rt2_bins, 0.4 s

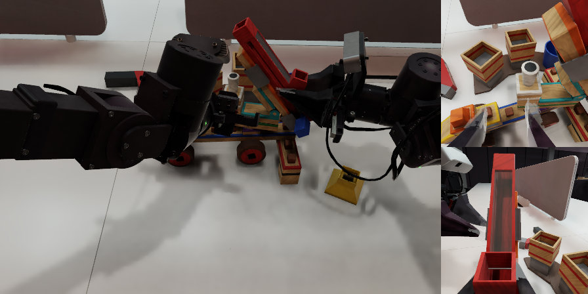R 391 -77 163, 23 97 4, 97 -23 1, 24. L 364 50 156, 84 -24 -49, -26 -96 1, 40. Camera -74 40 533, 68 -2 -74, 0 -100 2

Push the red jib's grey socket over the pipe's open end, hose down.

0 120 134 128 111 132 79 255 142 166 148 146 177 111 109
